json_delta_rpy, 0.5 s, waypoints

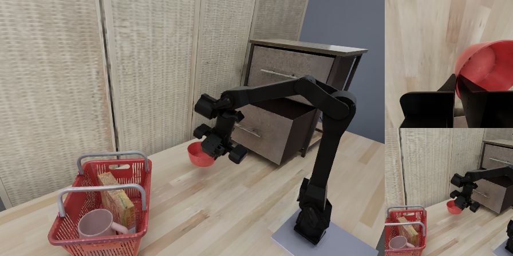R 331 60 113, 22 -9 -97, 96 20 20, 2. Camera -85 542 536, 67 -59 -45, -64 -77 6

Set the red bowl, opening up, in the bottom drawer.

{"arm": {"position": {"x": -0.1, "y": -7.8, "z": 22.4}, "rotation": {"roll": 0.0, "pitch": 0.1, "yaw": 0.0}, "grip": 0.00}}
